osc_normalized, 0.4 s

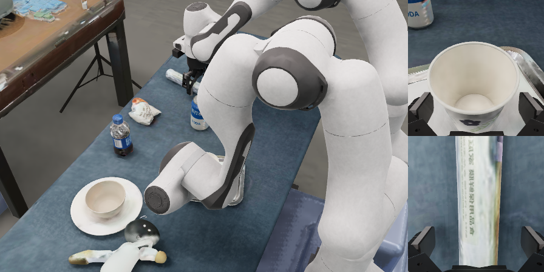R 642 -298 24, 0 0 -100, -22 -97 1, 85. L 427 88 51, 1 -82 -57, -100 -1 0, 85. Camera 68 855 1035, 31 -64 -70, -90 -43 0

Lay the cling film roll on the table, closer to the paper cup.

[-0.002, -0.001, 0.002, 0.000, 0.000, 0.000, -0.06, 0.000, 0.000, 0.000, 0.000, 0.000, 0.000, -0.55]
